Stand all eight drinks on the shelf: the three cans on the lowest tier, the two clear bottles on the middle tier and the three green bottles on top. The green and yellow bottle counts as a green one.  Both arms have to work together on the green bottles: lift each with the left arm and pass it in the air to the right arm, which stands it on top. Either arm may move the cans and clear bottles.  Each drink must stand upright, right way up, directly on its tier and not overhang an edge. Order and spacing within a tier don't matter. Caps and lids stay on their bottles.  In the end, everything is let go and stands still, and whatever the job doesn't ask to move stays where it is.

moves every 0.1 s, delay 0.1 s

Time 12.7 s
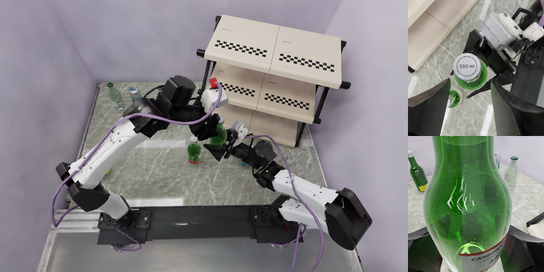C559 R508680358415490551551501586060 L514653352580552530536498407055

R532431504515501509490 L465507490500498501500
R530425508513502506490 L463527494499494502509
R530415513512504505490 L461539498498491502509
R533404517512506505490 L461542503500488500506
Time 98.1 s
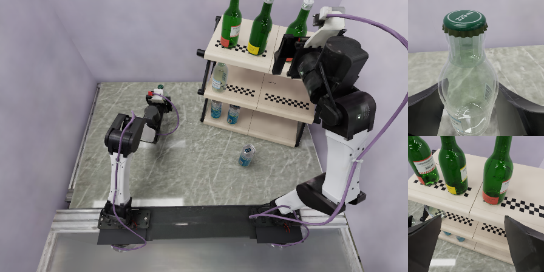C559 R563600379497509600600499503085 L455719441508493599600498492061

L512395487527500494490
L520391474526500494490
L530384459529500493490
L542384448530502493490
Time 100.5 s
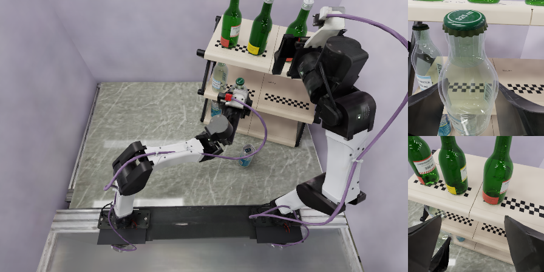C559 R563600379497509600600499503085 L537651390526471592596496471061

L497445518530501480490
L496443524533501479490
L494442523532501479490
L492441517529502479490
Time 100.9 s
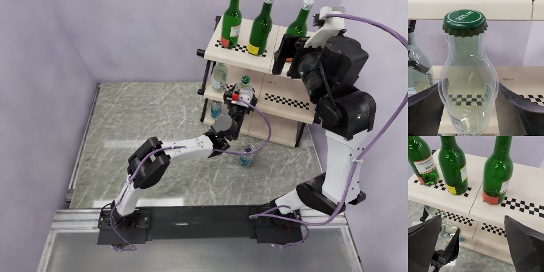C559 R563600379497509600600499503085 L542654399525461589596498472061

L493448505525504481490
L496454498521505483490
L498468494516504487490
L499482495512503491490
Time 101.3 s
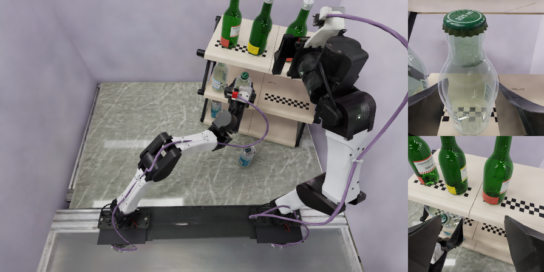C559 R563600379497509600600499503085 L543658408523455586596499473061

L498484497507502494490
L499491502501501497490
L500489507495501499490
L500486512490500500490
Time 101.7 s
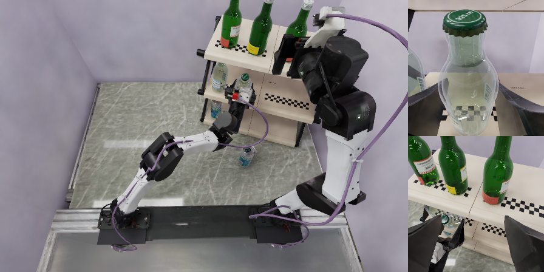C559 R563600379497509600600499503085 L544659409524455586596499473061

L501488517484500502490
L501490519480500503490
L503499520478500504490
L504507520478500505490
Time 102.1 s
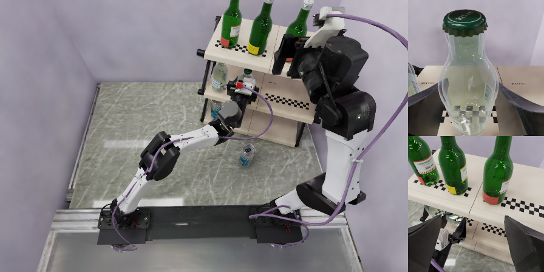C559 R563600379497509600600499503085 L546660414526470592596500473061

L502506516482500503490
L502505512487499501490
L502502505492500500490
L501498500496501500490
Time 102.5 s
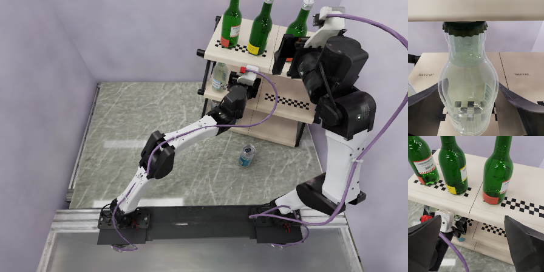C559 R563600379497509600600499503085 L546661418527489596596500473061

L501497499
L502497499
L501497499
L501496499
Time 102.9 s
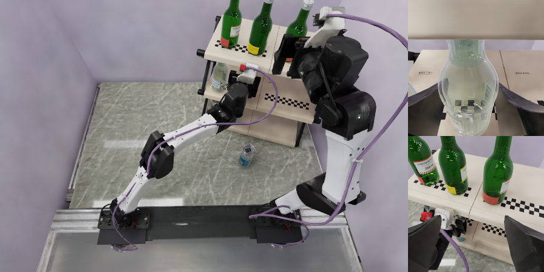C559 R563600379497508600600499503085 L546661418527492596596499473061

L501497498
L501497498
L501497499
L501497498
L501497498
L501497498
L501497498
L501497498
L501497499
L501497499500500500525
L501497499500500500525
L501497498500500500523
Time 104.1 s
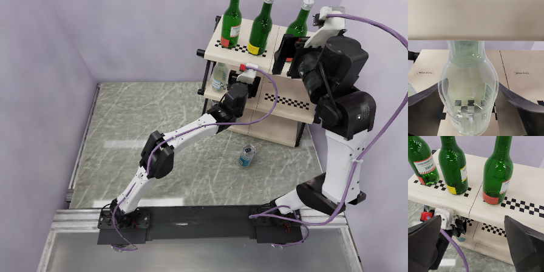C559 R563600379497508600600499503085 L546661418527492596596499473061

L501493499
L502490499502500497500
L502489499503500496500
L502489499503500496500
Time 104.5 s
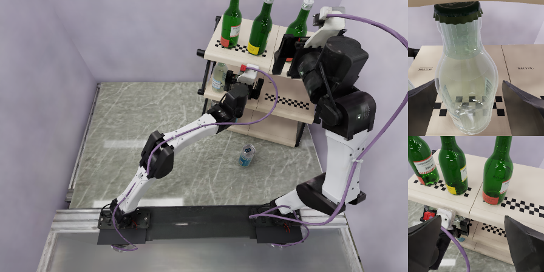C559 R563600379497508600600499503085 L546663418527495596596502473085

L502489499503500496500
L501489499503500496500
L502491495503500496500
L502493491503500496500
L500491482503500496500
L495488475504500496500
L491479463505500495500
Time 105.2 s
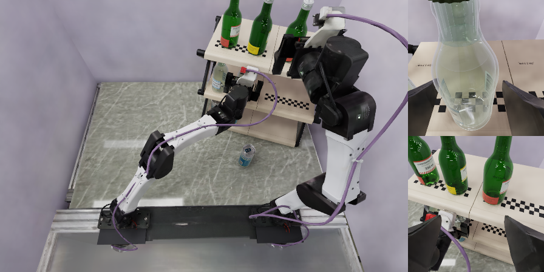C559 R563600379497508600600499503085 L546667416528497596596503472085

L488468456506499493500
L485463454507499492500
L484464456507498492500
L487482456506499493500
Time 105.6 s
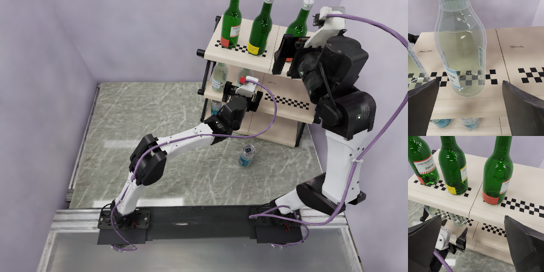C559 R563600379497508600600499503085 L544667405530498595595504470085

L491500455505500494500
L497519450505502495500
L501528446505503495500
L500529444506504494500
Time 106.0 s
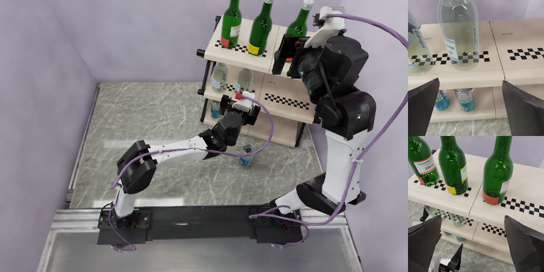C559 R563600379497508600600499503085 L541668391533496594595503468085

L497524444507505492500
L492521447507505490500
L489519450506506489500
L490525452504506489500
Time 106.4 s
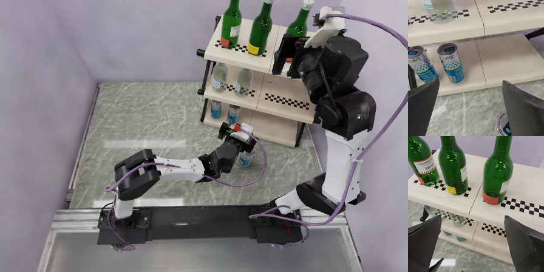C559 R563600379497508600600499503085 L542687370542497591591507459085

L491532453503507491500
L493534454502508491500
L494536455501508491500
L496537461501507492500
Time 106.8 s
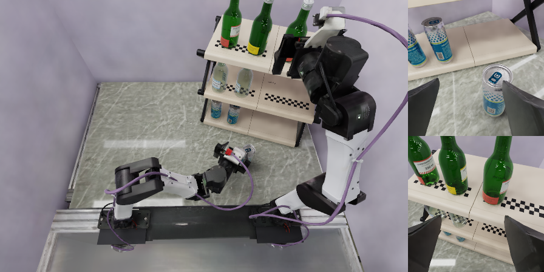C559 R563600379497508600600499503085 L539699355551495586586506450085

L497539466500506493500
L499534474500505493500
L500527480499504493500
L509513495500503491500
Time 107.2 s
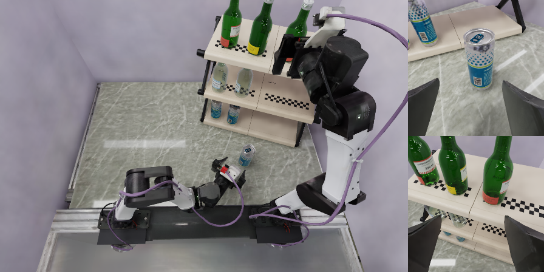C559 R563600379497508600600499503085 L538711344558495582582506443085

L516503507500502491500
L516500512500501492500
L516498512500501493500
L506499509500500495500
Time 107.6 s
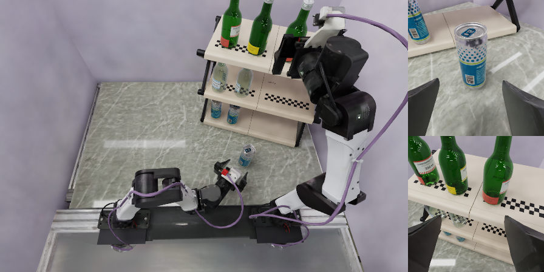C559 R563600379497508600600499503085 L541714344559493581581503441085

L500501505500500497500
L499502502
L499502502
L499502502
L499503502
L499502502
L499502502
L499503502
L499503501
L499502501
L499503502
L499502502
L499502502
L499503501
L504503505500500497500
L510504509500501496500
L517511519499501496500
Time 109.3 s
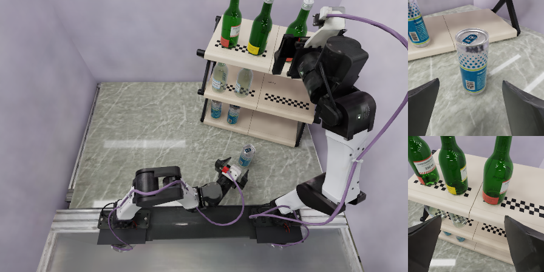C559 R563600379497508600600499503085 L542712346558492581581501442085

L524519528499501497500
L525524532
L525525531
L523521526
